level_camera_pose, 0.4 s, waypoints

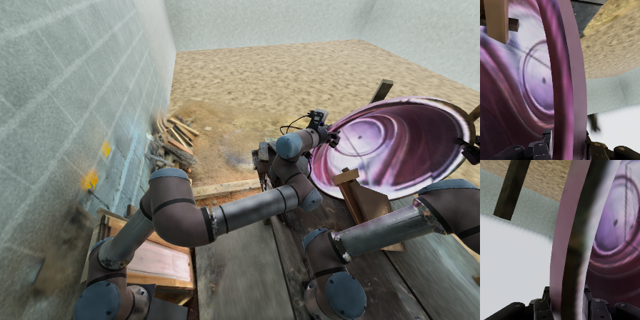R 858 468 530, -49 -6 87, -83 33 -45, 36. L 385 477 599, 78 24 57, -53 -22 82, 35. Camera 926, -1 74 67, 100 1 0
R714617382451494587417533455036 L596619400578524557447478582035

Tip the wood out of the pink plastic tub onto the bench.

R715615374452485587417538461000 L597616392580517558448471580000
